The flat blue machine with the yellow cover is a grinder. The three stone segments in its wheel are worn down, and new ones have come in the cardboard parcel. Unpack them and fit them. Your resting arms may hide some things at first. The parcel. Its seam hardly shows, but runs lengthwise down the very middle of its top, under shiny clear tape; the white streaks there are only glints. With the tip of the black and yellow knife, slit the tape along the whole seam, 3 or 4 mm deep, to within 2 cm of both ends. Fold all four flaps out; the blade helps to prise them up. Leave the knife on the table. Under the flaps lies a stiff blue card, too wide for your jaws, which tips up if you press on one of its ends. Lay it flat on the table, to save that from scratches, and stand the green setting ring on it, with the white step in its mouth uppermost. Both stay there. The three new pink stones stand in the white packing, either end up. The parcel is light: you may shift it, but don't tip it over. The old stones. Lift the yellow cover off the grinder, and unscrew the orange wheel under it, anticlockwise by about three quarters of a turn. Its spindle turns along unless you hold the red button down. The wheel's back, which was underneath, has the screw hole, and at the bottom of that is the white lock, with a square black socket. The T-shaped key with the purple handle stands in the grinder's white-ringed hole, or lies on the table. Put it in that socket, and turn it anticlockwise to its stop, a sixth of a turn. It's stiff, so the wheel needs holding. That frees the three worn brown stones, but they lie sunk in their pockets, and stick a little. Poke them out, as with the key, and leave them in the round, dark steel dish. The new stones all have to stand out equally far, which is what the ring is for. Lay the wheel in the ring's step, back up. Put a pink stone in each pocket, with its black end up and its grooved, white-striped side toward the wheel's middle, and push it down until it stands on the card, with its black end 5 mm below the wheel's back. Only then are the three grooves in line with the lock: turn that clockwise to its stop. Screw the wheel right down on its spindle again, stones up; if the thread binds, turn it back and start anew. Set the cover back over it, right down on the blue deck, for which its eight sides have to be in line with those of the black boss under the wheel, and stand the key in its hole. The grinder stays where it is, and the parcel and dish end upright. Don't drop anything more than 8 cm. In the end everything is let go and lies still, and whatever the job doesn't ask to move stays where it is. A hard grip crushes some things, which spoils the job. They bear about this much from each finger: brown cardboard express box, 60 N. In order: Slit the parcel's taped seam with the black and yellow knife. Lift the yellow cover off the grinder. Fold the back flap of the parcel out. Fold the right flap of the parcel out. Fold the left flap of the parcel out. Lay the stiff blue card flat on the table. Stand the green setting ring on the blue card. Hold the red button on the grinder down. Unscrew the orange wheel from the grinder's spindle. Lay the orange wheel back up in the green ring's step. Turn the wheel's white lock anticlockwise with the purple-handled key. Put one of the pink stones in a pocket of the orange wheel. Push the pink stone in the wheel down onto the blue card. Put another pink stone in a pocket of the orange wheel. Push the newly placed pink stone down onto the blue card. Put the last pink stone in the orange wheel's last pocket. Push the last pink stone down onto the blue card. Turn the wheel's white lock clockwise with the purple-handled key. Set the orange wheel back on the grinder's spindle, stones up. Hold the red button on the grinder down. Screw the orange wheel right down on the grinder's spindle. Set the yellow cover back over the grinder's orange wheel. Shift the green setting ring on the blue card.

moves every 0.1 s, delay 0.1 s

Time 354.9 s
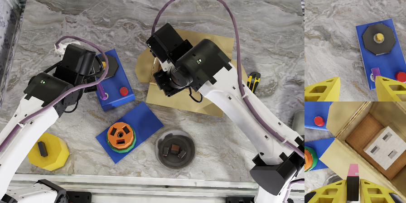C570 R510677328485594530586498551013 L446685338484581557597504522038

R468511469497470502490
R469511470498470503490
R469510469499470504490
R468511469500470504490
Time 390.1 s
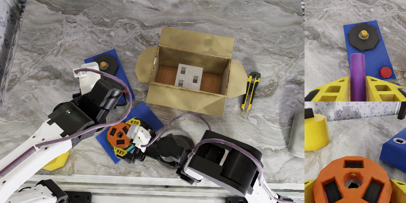C570 R472722303410519539540501592078 L458690330485568571598500521015

L523500478498534501490
L524500478498534500490
L524499477499535500490
L524499477499535499490
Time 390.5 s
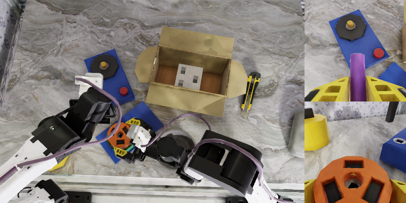C570 R472722303410519539540501592078 L460690323502570571600503494015

L524498477499535499490
L524498477499535499490
L522500476498535499490
L520502473497535499490
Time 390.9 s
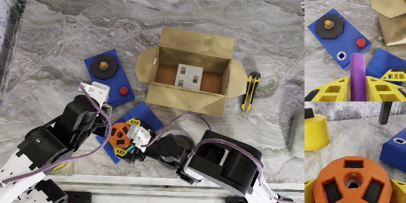C570 R472722303410519539540501592078 L464688316522571567594503466015

L520502471497535499490
L520502469497535499490
L521500470499536499490
L522498472500536498490
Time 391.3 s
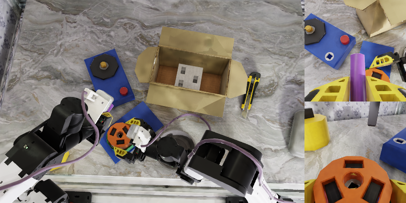C570 R472722303410519539540501592078 L466688310538572558582503442015

L521504478501530497490
L519509483501525496490
L516513487501518496490
L514511493502513495490
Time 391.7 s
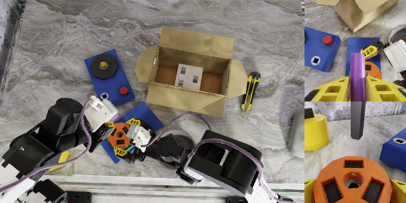C570 R472722303410519539540501592078 L469690305549573547567503426015

L514503497504510494490
L513499499504508493490
L512497499504507493490
L511499498503507494490
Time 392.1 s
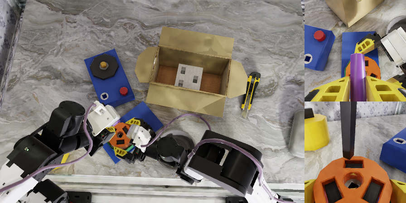C570 R472722303410519539540501592078 L469695304550574544564503423015

L510501498502506495490
L510501498502506495490
L511499498502506494490
L511497499503506494490
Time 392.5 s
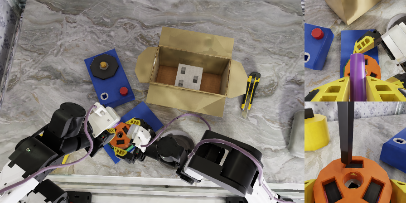C570 R472722303410519539540501592078 L469697303550575544564502423015

L511494499503506494490
L511493500503506494490
L511493499503506494490
L511493499503506494490
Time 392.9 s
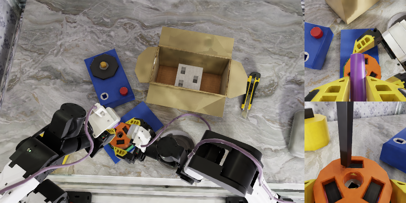C570 R472722303410519539540501592078 L469697303550575544564502423015

L510494499502505495490
L507496499501504496490
L505498499501503498490
L502500500
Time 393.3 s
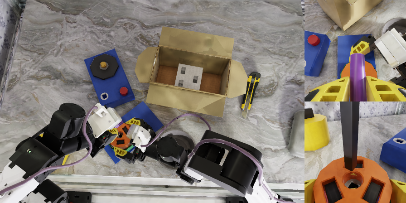C570 R472722303410519539540501592078 L471696303555571543561501420015

hold
hold
hold
hold
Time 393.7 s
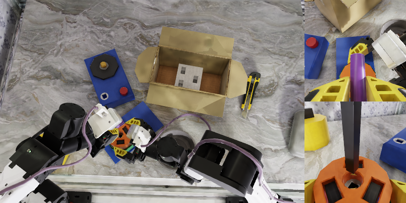C570 R472722303410519539540501592078 L472696303557571543559501419015

L500502500
L501504500
L501506500
L500508500
L500508501
L500507502
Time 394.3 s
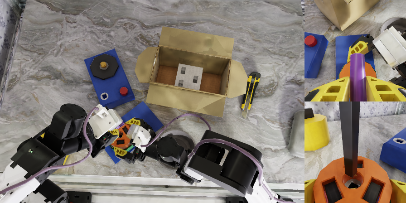C570 R472722303410519539540501592078 L472698303556571542559501419015

L501506502
L501506502
L501507501
L501507501
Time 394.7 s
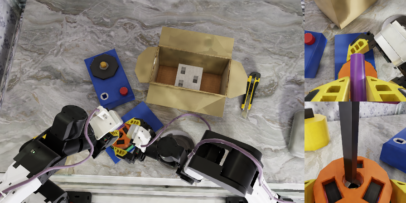C570 R472722303410519539540501592078 L472700303556571542559501419015

L501505501
L501502502
L501500502
hold
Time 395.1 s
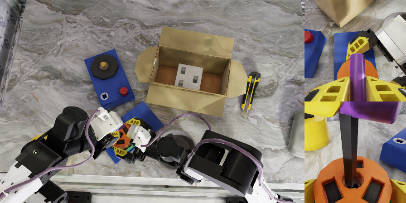C570 R472722303410519539540501592078 L472702303556571542559501419015

L501501501
L500503501
L500505501
L499507501
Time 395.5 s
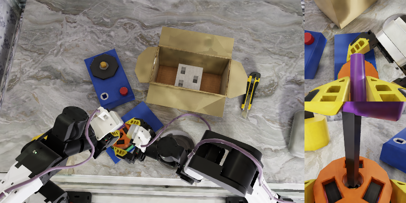C570 R472722303410519539540501592078 L472702303557571543559501419015

L499507501
L499506501
L499504501
L499503501
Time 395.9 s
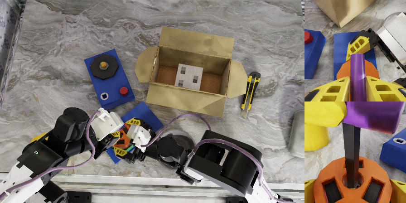C570 R472722303410519539540501592078 L472703303557570543559501419015

L499503501
L499503501
L499503501
L499503501
L499502500
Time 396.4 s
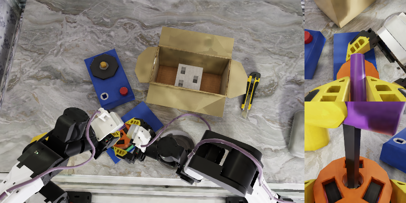C570 R472722303410519539540501592078 L472703303557570543559501420015

hold
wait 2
L499502500
L500503500
L500505500
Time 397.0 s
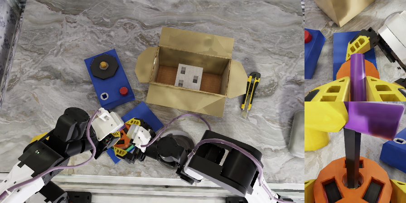C570 R472722303410519539540501592078 L472704303557571542560501420015

L500506500
L498506499498507499490
R500500500500498500490 L497506497497514499490
L497505495497520499490
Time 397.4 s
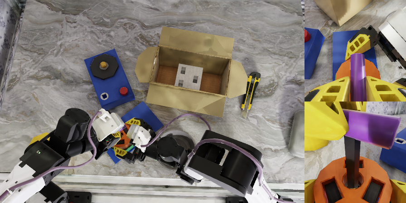C570 R472722303410519539540501592078 L472705303558570541558500419015

R500500500500496500490 L499503493498525499490
R500500498500495500490 L500503492498527501490
R500500498500494500490 L500503491498528501490
R499500498500494500490 L499503488497529501490
